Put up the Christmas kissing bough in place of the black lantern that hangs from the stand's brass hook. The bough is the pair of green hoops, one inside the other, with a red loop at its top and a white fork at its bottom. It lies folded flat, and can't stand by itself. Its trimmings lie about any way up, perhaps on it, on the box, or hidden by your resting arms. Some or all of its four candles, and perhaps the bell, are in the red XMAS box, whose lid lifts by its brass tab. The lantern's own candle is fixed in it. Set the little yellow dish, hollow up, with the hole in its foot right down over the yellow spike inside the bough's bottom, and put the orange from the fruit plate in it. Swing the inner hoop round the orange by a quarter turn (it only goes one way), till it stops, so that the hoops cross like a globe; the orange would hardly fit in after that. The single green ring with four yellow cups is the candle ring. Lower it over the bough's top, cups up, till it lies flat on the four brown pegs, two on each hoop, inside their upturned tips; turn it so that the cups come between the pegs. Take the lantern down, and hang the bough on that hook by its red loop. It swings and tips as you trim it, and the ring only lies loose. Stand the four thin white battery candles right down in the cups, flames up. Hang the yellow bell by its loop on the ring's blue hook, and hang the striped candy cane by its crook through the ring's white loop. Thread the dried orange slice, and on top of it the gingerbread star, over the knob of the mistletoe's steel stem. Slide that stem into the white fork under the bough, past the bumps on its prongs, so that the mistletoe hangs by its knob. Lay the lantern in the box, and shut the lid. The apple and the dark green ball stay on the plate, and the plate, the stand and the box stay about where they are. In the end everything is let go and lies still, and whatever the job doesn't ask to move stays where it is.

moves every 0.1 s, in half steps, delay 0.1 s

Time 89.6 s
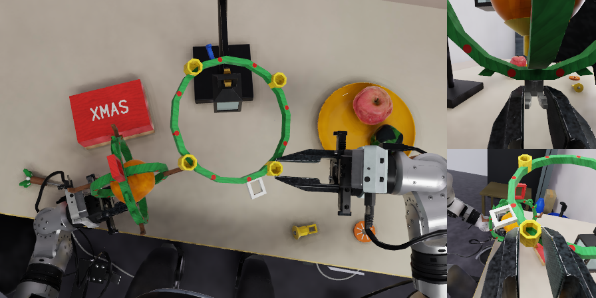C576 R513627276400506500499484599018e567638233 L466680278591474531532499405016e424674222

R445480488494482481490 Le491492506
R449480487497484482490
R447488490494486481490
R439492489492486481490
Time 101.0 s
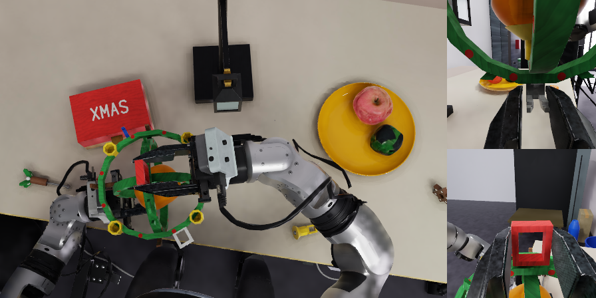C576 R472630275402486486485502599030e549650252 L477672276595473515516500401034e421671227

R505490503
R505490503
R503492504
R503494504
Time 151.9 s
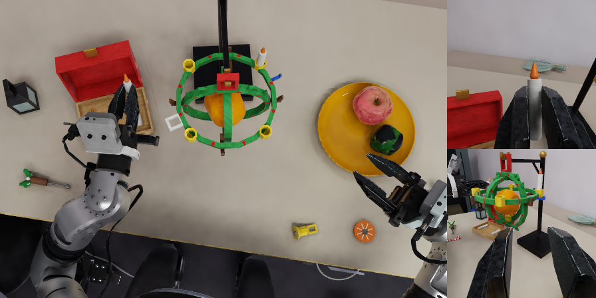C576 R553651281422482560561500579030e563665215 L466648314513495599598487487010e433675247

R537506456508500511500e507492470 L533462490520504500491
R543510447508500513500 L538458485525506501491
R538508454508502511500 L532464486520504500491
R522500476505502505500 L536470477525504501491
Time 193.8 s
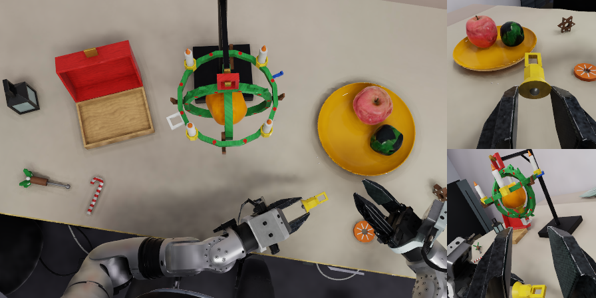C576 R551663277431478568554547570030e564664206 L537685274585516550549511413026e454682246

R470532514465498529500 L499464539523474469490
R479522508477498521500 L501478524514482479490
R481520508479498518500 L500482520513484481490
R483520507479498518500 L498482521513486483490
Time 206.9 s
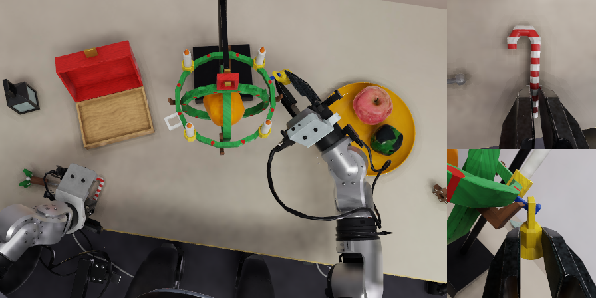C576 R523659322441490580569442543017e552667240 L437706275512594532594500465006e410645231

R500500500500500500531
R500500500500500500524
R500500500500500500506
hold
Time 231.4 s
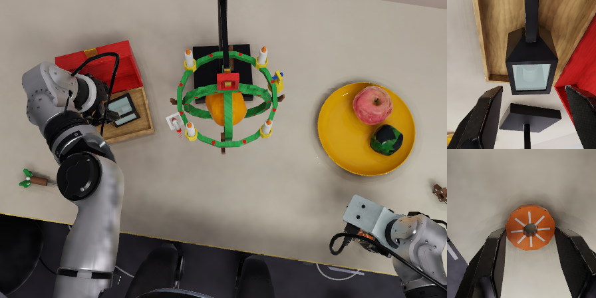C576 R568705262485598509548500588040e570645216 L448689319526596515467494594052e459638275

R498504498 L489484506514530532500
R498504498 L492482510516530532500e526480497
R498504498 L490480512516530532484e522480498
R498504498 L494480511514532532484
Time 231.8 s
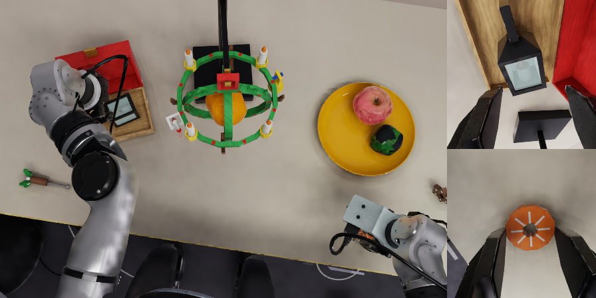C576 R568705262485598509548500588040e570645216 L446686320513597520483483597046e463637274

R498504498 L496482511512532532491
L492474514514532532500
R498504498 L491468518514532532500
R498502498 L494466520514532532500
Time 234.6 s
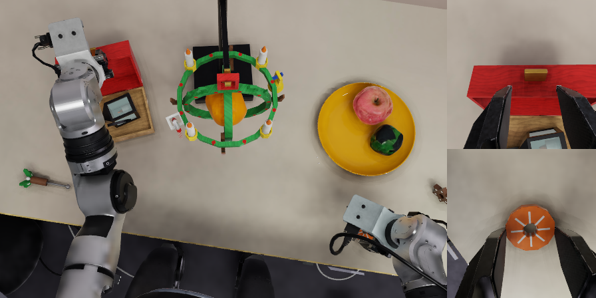C576 R568705262485598509548500588040e570645216 L440673336479572567596503526037e456652272

R498504498 L503490504
R500504498 L498490502
L498494500
R498502498 L498496500
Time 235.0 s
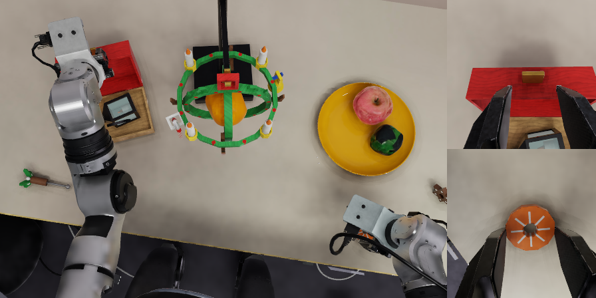C576 R568705262485598509548500588040e570645216 L440672337480570568597502526037e456652272

R498502498
R498502498
R500504498
R500504498
hold
R498502498 L500510508
R498502498 L499520514
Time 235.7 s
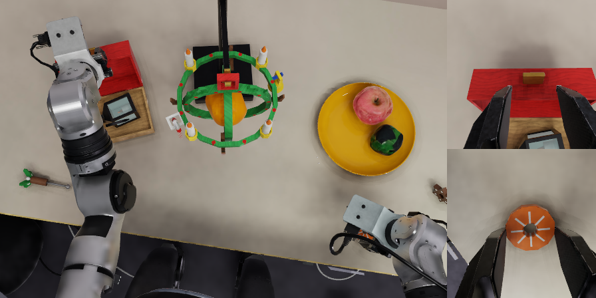C576 R568705262485598509548500588040e570645216 L440672337481570568597501526037e456652272

R498502498 L497522519
R498502498 L497518517
L498512513
L498508513
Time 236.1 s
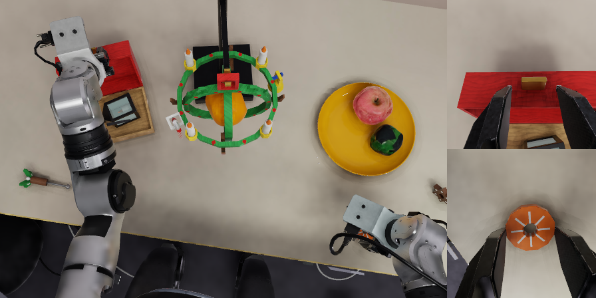C576 R568705262485598509548500588040e570645216 L439677339481571568597501526037e456652273

L498508513
L499506514
L499506516
R500504498 L500502512
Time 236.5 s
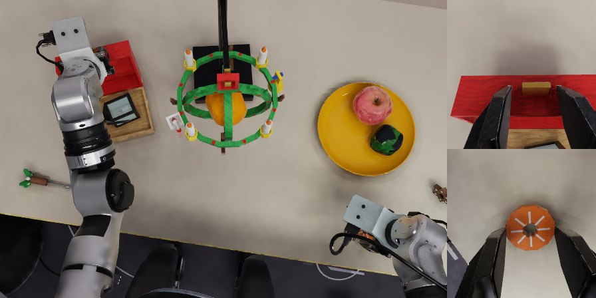C576 R568705262485598509548500588040e570645216 L439679341481571568597502526037e455652273

L501498508504500499495
R500502498 L501494506504500499495
R498502498 L501494504504500499495
R498502498 L502496502502500500495
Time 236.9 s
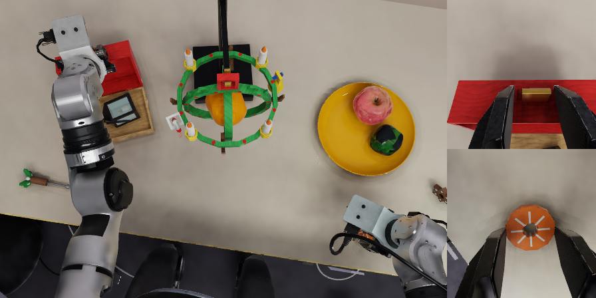C576 R568705262485598509548500588040e570645216 L438679342481570568597501526032e455651273

L500496502502500500495
L502498502500500500495
L502500502500500500495
R500504498 L502498502500500500495
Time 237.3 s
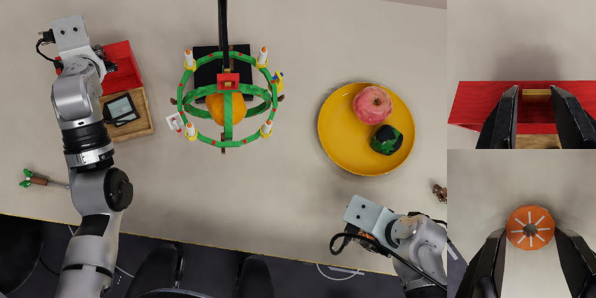C576 R568705262485598509548500588040e570645216 L438679342481570568597501526025e455651273

R498504498 L502496502502500500495
R498502498 L502498502500500500495
R498502498 L500498500500500500495
R498504498 L500500500500500500495
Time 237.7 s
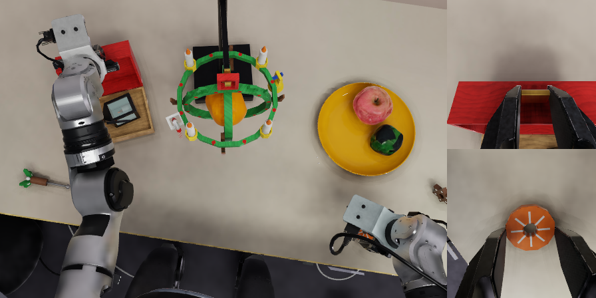C576 R568705262485598509548500588040e570645216 L438678342481570569596501526022e455651273

R498504498 L500500500500502500495
R498502498 L500500500500502500509
R498502498
R498504498
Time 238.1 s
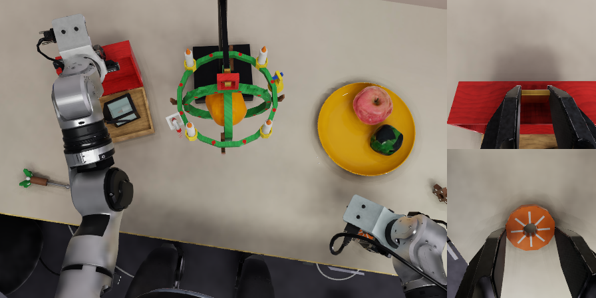C576 R568705262485598509548500587040e570645216 L439678342481570569597501526022e455651273

R498502498
hold
R498504498
R500504498
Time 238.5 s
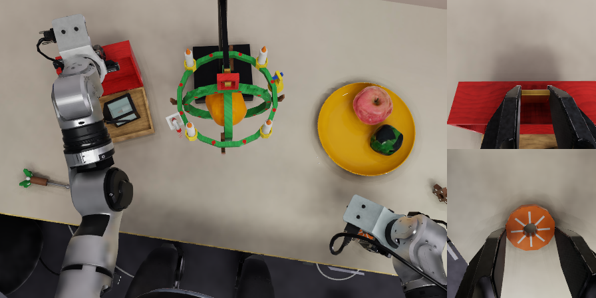C576 R568705262485598509548500587040e570645216 L439678342482570569597501525022e455654272

R500502498
R498502498
R498502498
R498502498
R498502498
R498504498
R498504498 L502492487513498504500
R498502498 L506486477528498509500
R498502498 L511484463534500510500
R498502498 L511480461536500509500
R498502498 L511480461536500509500
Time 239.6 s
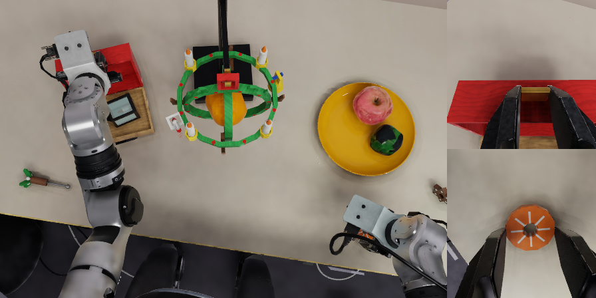C576 R568705262485598509548500587040e570645216 L440677337478555581597500526022e458665265

R498502498 L509482462537498511500
R498504498 L511486461537500511500
R500502498 L509484464539500511500
R498502498 L507490464526500507500
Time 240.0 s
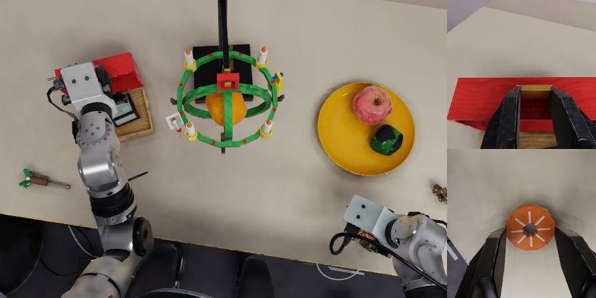C576 R568705262485598509549500587040e570645216 L442676331476535591597501525022e460676255

R498502498 L508494468515498503500
R498502498 L505494475506498501500
R498504498 L504498479
L503500483
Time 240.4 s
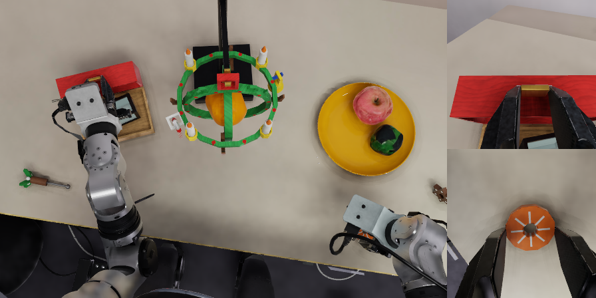C576 R568705262485598509549500587040e570645216 L443675326475529593597500526022e462681249

R498502498 L503504483
R498502498e500502500 L502506487e504506489
R498502498 L503508485
R498502498e500502500 L502508489e498506490
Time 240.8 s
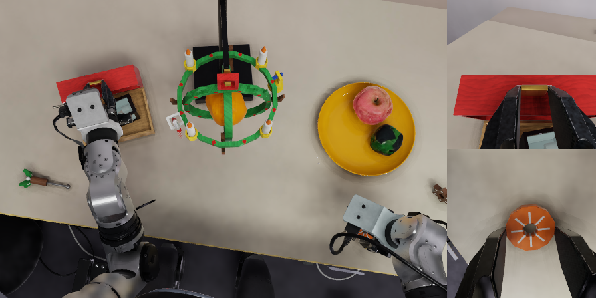C576 R568705262485598509549500587040e570645216 L443675324475528593597500526022e462681247

R498502498 L502508487
R498502498e500500502 L500508492e494504491
R498502498 L500510492
R497504496 L499510494
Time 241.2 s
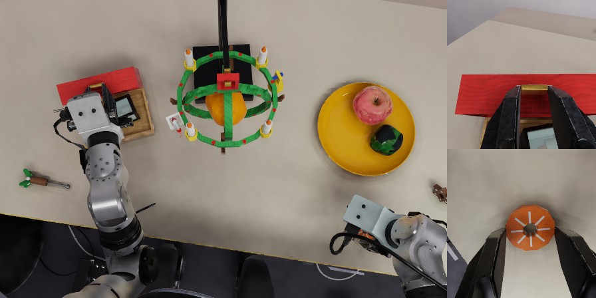C576 R568705262485598509549500587040e570645215 L444675323475528593597501526022e461682246

L499508494
L499508496
L499508496
L497508496
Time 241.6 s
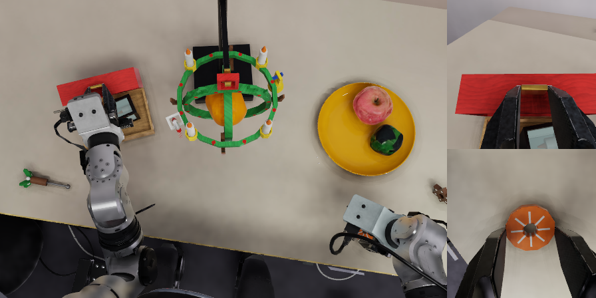C576 R568705262485598509549500587040e570645216 L444675322475527593597500526022e461682246

L497508496
L497508496
L500508498
R500502498 L498508498
L498508498
R499502496 L500506498
R500502498 L498506498
R500502498 L500506498
R499502496 L500506500
R498502498 L500506500
R500502498 L500506500
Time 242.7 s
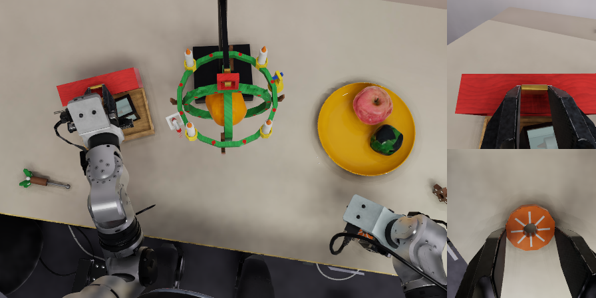C576 R568705262485598509549500587040e570645216 L444675322475527593597500526022e461682246

R500502498 L500504498
R500502498 L500504498
R498502498 L500504500
R498502498 L500504500
R500502498 L500504500
R500502498
R500502498
L502502500500500500514
R500502498 L500500500500500500506
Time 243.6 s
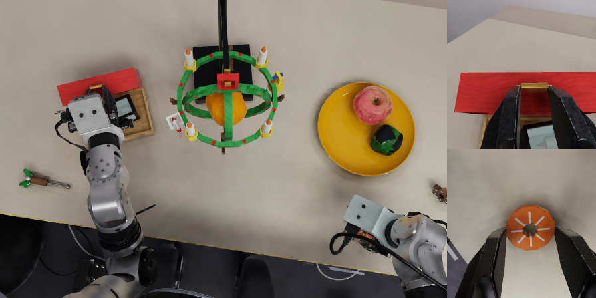C576 R568705262485598509549500587040e570645216 L444678322475532591596501526027e461682246

R498502498 L501480504509500502500
R498502498 L503482504508502500500
R499502496 L503482504508502500500
R500502498 L503488504
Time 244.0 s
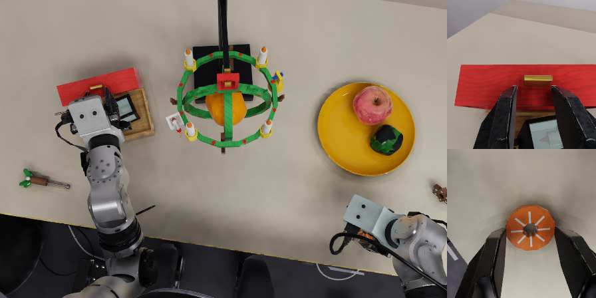C576 R568705262485598509549500587040e570645216 L443676322474529592596501527029e461682246

R500502498 L500494502
R500502498 L500476502494512501500
R499502496 L500458502486524501500
R498502498 L499466506480534500472
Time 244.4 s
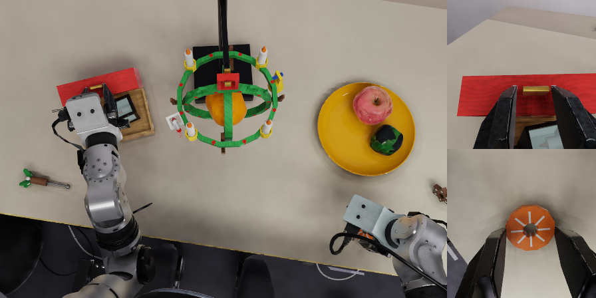C576 R568705262485598509549500587040e570645216 L443671323479529593598503521029e457680249

R500502498 L503494507473536497472
R499502496 L502508512473538495486
R500502498 L500508512471538495500
L497510515473536495500
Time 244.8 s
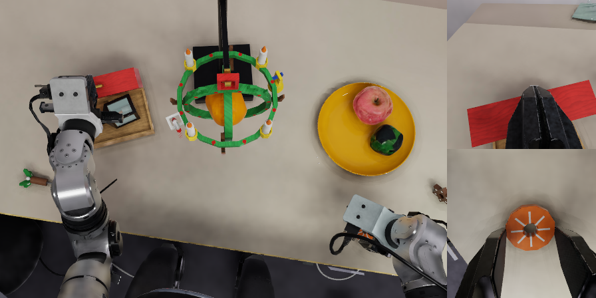C576 R568705262485598509549500587040e570645216 L442668326503543590600506494000e443672257

R500502498 L497514515475536497500
R500502498 L499520514475538495500
R497502496 L497514517477538496500
R497502496 L498520513483528495500
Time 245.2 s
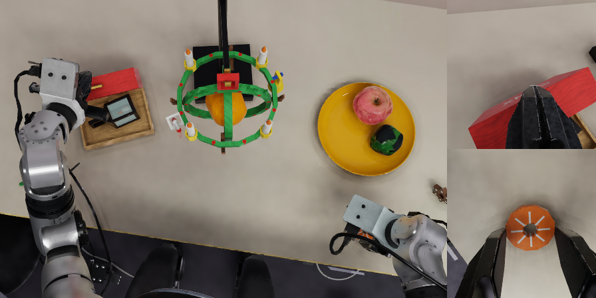C576 R568705262485598509549500587040e570645216 L442670328520555581596504474000e435666259

R500502498 L501530506489518494500
L501522496497508494500
R500502498 L496508489
R497502496 L501510463495510497500
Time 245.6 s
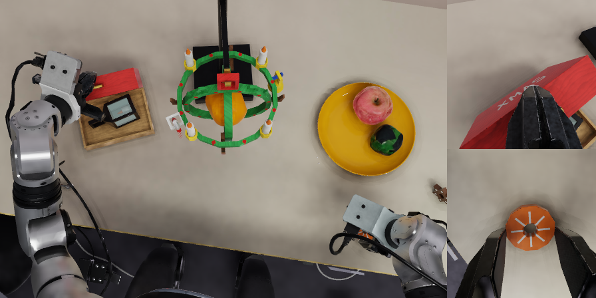C576 R568705262485598509549499587040e570645216 L443674327528558576593502464000e430664256

R497502496 L506516444489520498500
R500502498 L510524433486528501500
R500502498 L510522437488530502500
R499502496 L510528443490532502500
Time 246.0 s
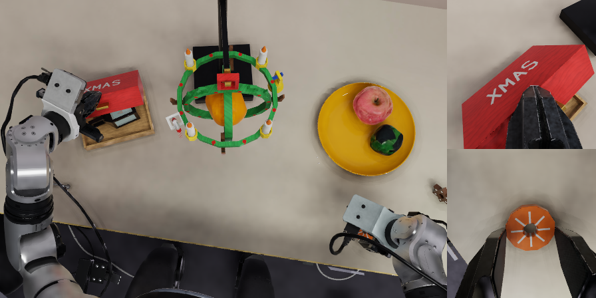C576 R568705262485598509549499587040e570645216 L446680316540565565585501447000e425664251

R497502496 L508534448491532504500
L508538456493534503500
L505534464495532505500
L500520480498522502500
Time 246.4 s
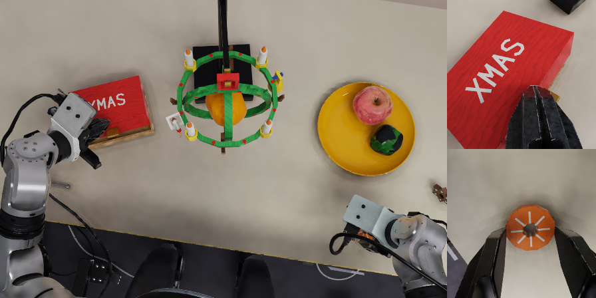C576 R568705262485598509549499587040e570645216 L448688307550570551571499430000e422664245

L497518486498518502500
L494520491499516504500
L491520494499514504500
R500502498 L487514496501510504500
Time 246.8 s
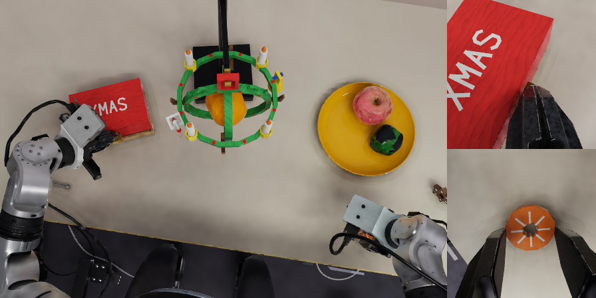C576 R568705262485598509549499587040e570645216 L450693304555572542562498421000e420664243

L486510501501506504500
R499502496 L486510501501506504500
R497502496 L484508503501504504500
R498502498 L485506505503504504500
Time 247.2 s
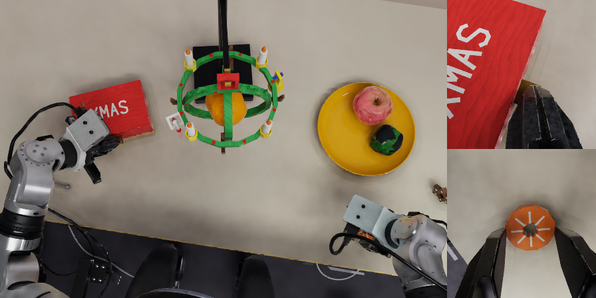C576 R568705262485598509549499587040e570645216 L450696303557573537556498417000e420664243

L485506505503504504500
R500502498 L486508503
R500502498 L484508501
R500502498 L484508501496494503500
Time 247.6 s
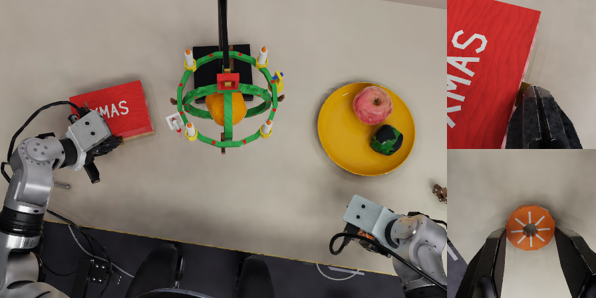C576 R568705262485598509549499587040e570645216 L451696303558573536552500415000e420664243

R498502498 L484508501496492501500
R498502498 L482508501496492501500
R498502498 L482508499496492501500
R500502498 L482508499496492501500
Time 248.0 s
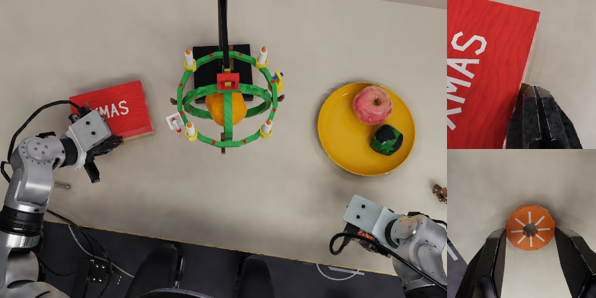C576 R568705262485598509548499587040e570645216 L451696303558573535551501414000e420664244

R500502498 L482508499496490501500
R497502496 L482508499496490501500
R498502498 L482508501496490501500
L482508501496490501500
L482508499496490501500
L482508499496490501500
L482508501496490501500
L483494497496490501500
R500502498 L484482493496490501500
R500502498 L474472482496492503500
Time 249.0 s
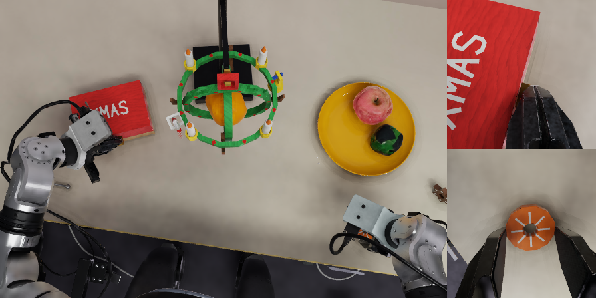C576 R568705262485598509548499587040e570645216 L450696302557575534552499415000e419663242

R499502496 L463462478
R498502498 L446468474503504507500
R498502498 L437482467505514515500
R499502496 L429494467507522525532
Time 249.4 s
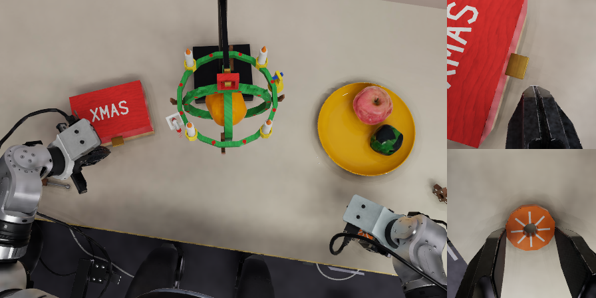C576 R568705262485598509548499587040e570645216 L442695294553580528547499412005e416659238

R500502498 L425500471508522529532
L427500481509522535523
L433500488507522535505
R497502496 L440498495505524536500
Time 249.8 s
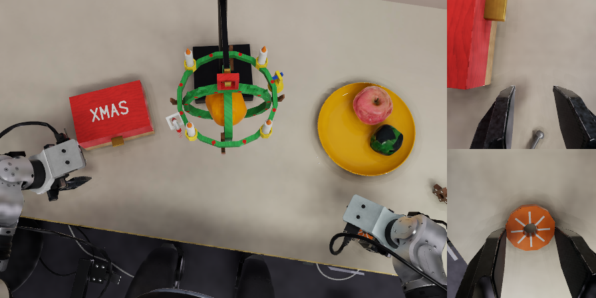C576 R568705262485598509548499587040e570645216 L433697288543588521532507406032e413655234

R497502496 L443498499503524536500e491458504
L447496498501526536500e491454508
L449492499498526535500
R500502498 L453490499498524531500
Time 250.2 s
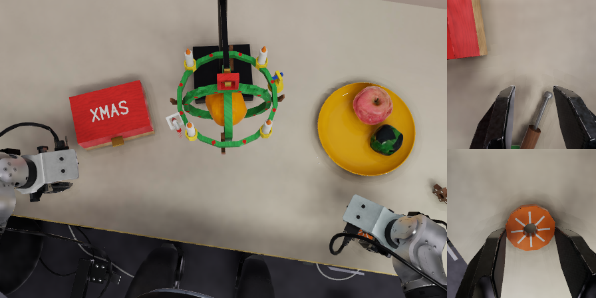C576 R568705262485598509549499587040e570645216 L425698286525596511510509401032e411648235

L447486500496524533500
R499502496 L447482500496524533500
R498502498 L452482503497520529500e500460512
R498502498 L458482502498516523500e502462510
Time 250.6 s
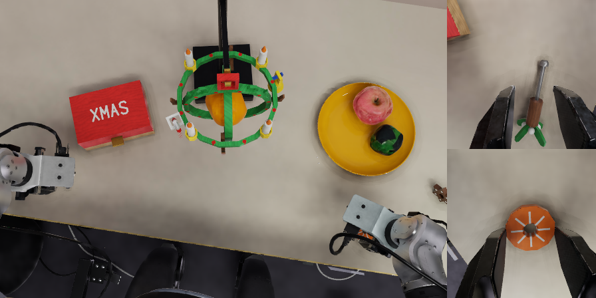C576 R568705262485598509549499587040e570645216 L418697284508600504492504400032e411643237

R500502498 L466484502499510516500
R500502498 L475486507500506512500
R500502498 L475482509503506514500
R497502496 L471482510501506514500
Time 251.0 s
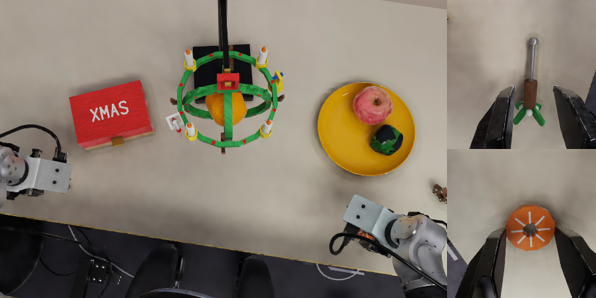C576 R568705262485598509548499587040e570645216 L415697284502600500485501401032e412640238

R497502496 L471482508501506514500
L473484509502504512500e503478506
L479486508503500507500e503478504
R500502498 L486484513507498505500
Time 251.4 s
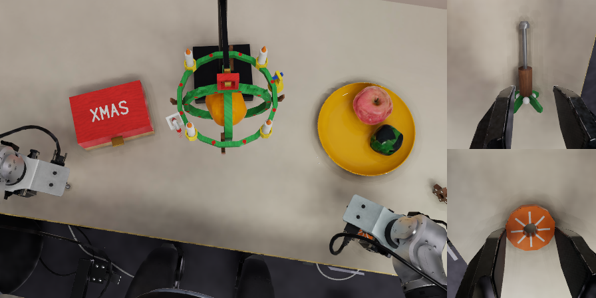C576 R568705262485598509548499587040e570645216 L412696283494600498479497402032e412639239

R500502498 L494488511506496499500
R499502496 L492486514506496501500
R498502498 L494486513506496501500
R498502498 L492486514506494501500
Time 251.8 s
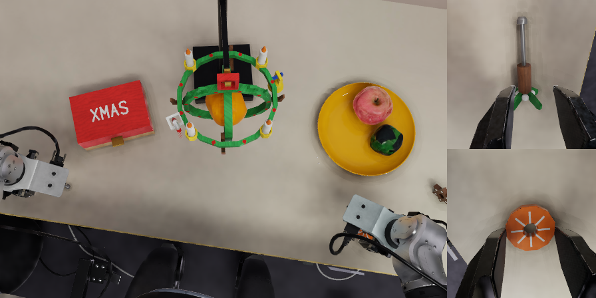C576 R568705262485598509548499587040e570645216 L412696283495600498479497402032e412637239

R499502496 L494488511506496501500
R499502496 L495490507
L499494504
L501496504
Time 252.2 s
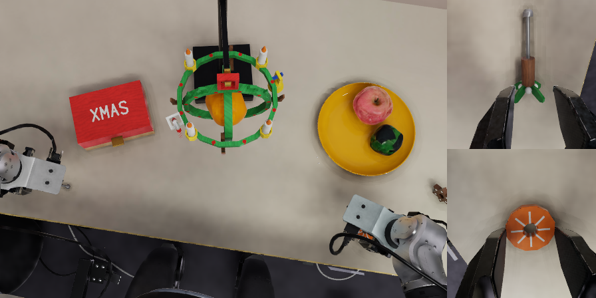C576 R568705262485598509548499587040e570645216 L411694284494600500481499402032e412637239

hold
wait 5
R500502498
L498518500500498500500
R499502496 L496532501500496500500
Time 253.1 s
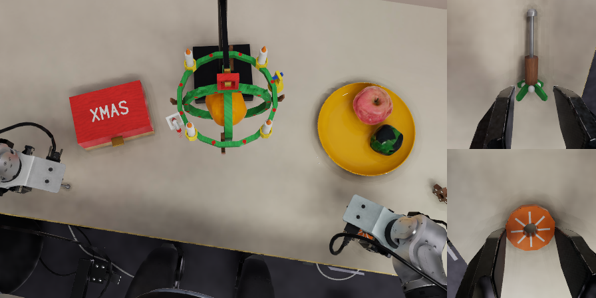C576 R568705262485598509548499587040e570645216 L411695284495600500482500402032e412638239

R498502498 L496536503
R498502498 L493526503499498504500
R499502496 L494522503
R499502496 L494520501
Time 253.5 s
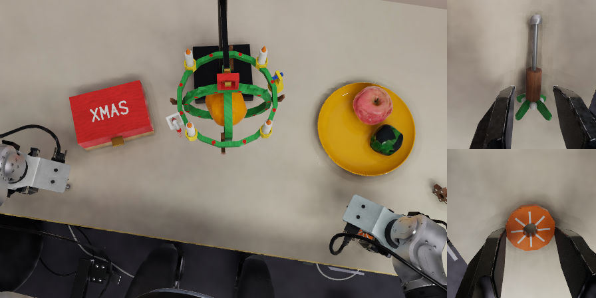C576 R568705262485598509548499587040e570645216 L411701285495600500483499401032e412642240

L494514501501500504500
L496512501
R500502498 L498512502
L498516502
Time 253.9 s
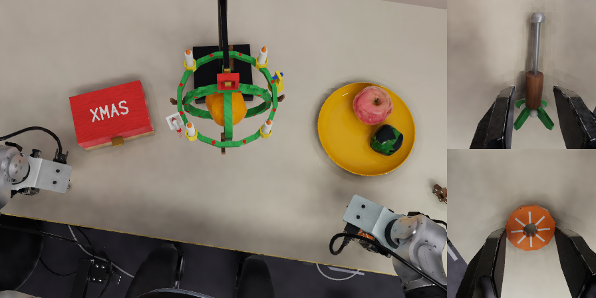C576 R568705262485598509548499587040e570645216 L411704285494600500484499401032e412644240

L498512502
R497502496 L496504503500500502469
R498502498 L498500502500502502469e501490504
L500500502500502500482e501490504
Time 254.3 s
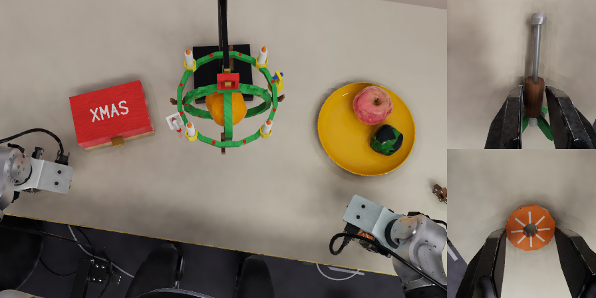C576 R568705262485598509548499587040e570645216 L410705285493600500484499401014e413645240

R499502496 L502500500500502500488
R499502496 L502500500500500500488
L502500500500500500488
hold
